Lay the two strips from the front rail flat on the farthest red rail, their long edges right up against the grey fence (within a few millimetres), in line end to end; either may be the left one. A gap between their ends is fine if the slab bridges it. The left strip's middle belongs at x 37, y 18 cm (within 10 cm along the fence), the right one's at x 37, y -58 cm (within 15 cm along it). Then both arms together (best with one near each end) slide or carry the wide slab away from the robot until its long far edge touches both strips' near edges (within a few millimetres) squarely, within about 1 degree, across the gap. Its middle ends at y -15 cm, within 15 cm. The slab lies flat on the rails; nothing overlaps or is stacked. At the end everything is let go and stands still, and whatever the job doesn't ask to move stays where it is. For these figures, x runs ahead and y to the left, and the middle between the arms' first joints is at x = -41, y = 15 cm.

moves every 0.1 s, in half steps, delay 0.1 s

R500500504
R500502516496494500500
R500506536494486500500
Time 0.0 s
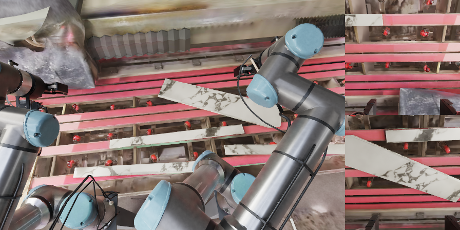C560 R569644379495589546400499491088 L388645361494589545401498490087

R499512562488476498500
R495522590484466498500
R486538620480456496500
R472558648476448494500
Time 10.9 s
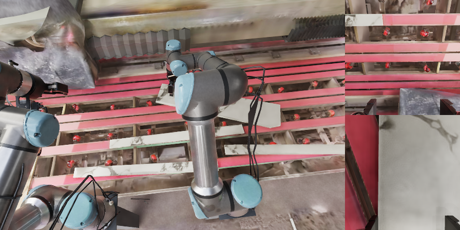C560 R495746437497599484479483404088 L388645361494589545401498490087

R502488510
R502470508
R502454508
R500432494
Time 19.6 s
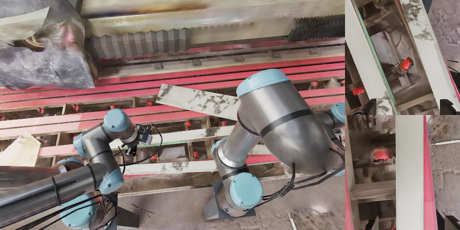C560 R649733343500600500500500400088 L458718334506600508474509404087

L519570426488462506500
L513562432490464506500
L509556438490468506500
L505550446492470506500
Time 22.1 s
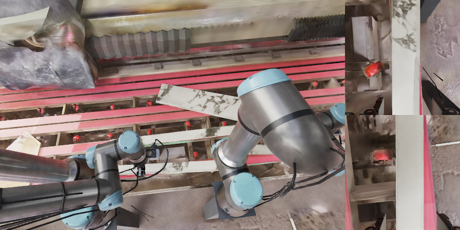C560 R650733343501600500500500400071 L461735317500600500505500400069

R500510498 L500506500
R500508498 L498506500
R500508498 L500506500
R498508498 L500506500
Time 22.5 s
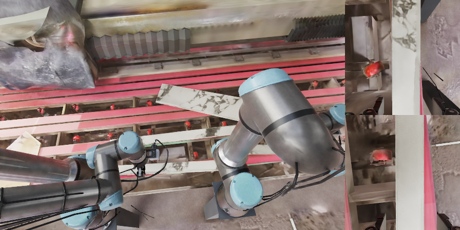C560 R650734343501600500500500400071 L461735317500600500505500400070

R498510498 L500508500
R498510498 L500508500
R498510498 L500508500
R500510498 L500508500
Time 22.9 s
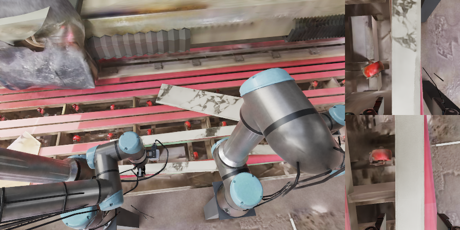C560 R650735343501600500500500400071 L461736317500600500505500400070

R500510498 L500508500
R500510498 L500508500
R498508498 L500506500
R498508500 L500506500
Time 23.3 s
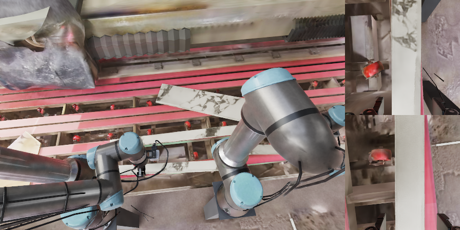C560 R650736343501600500500500400071 L461737317500600500505500400070

R498508500 L500506500
R498510500 L500508500
R498510500 L500508500
R498510498 L500508500
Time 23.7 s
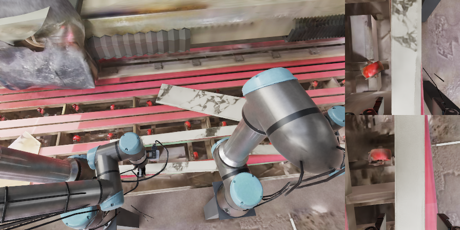C560 R650737343501600500500500400071 L461738317500600500505500400070

R498510498 L500508500
R498510498 L500508500
R498510500 L500508500
R498510500 L500508500
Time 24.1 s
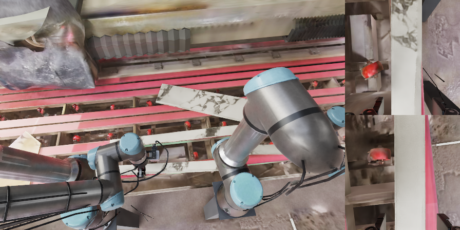C560 R650738343501600500500500400071 L461739317500600500505500400070

R498510500 L500508500
R498510500 L500508500
R498510500 L500508500
R498510500 L500506500
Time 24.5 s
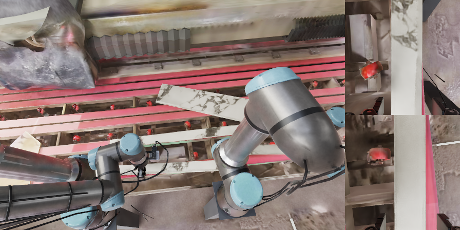C560 R650739343501600500500500400071 L461740317500600500505500400070

R498510498 L500506500
R498510498 L500506500
R498510498 L500506500
R500510498 L500506500
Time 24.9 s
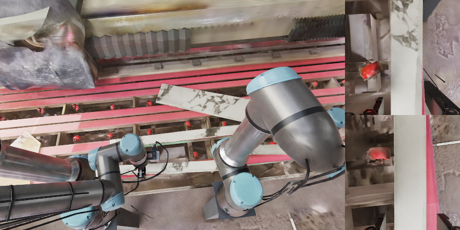C560 R650740343501600500500500400071 L461741317500600500505500400070

R500510500 L500506500
R500510500 L500506500
R498510500 L500506500
R498510498 L500506500
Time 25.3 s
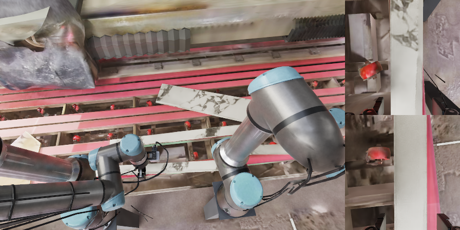C560 R650741343501600500500500400071 L460741317500600500505500400070

R498510498 L500508500
R498510498 L500508500
R498510498 L500508500
R498510498 L500508500
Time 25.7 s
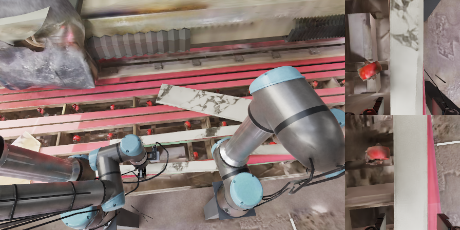C560 R650742343501600500500500400071 L460742317500600500505500400070

R498510500 L500508500
R498508500 L500508500
R498508500 L500508500
R498508500 L500508500
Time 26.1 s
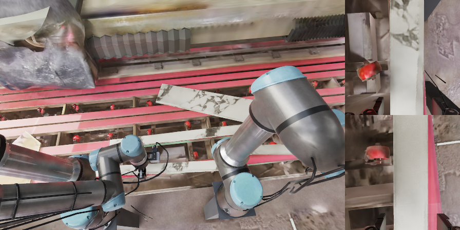C560 R650743343501600500500500400071 L460743317500600500505500400070

R498508498 L500508502
R498510498 L500508500
R498510498 L500508500
R498510498 L500508500
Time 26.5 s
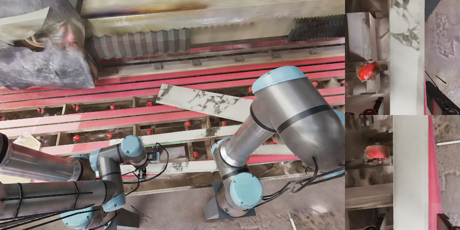C560 R650744343501600500500500400071 L460744317500600500505500400070

R500508500 L500506500
R500508500 L500506500
R500508500 L500506500
R498508500 L500508500
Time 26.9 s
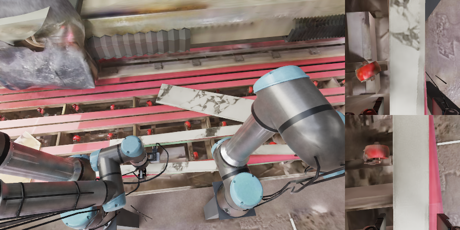C560 R650745343501600500500500400071 L460745317500600500505500400070

R498510498 L502508500
R498510498 L502506500
R498510498 L500504500
R498510498
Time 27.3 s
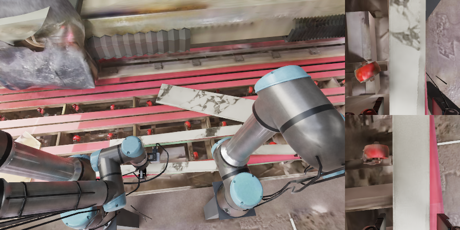C560 R650745343501600500500500400071 L460746317500600500505500400070

R498508500
R498508500
R498508500
R498508500
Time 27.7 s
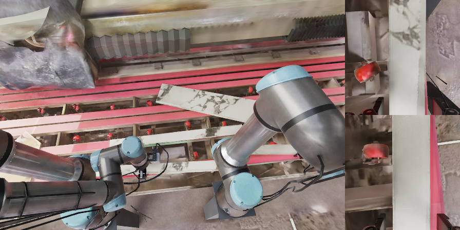C560 R650746343501600500500500400071 L460746317500600500505500400070

R498508498
R498506498
R498506498
R498506498
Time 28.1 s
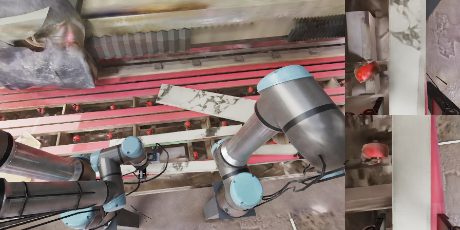C560 R650747343501600500500500400071 L460746317500600500505500400070

R498506500
R500506500
R500506500
R500506500
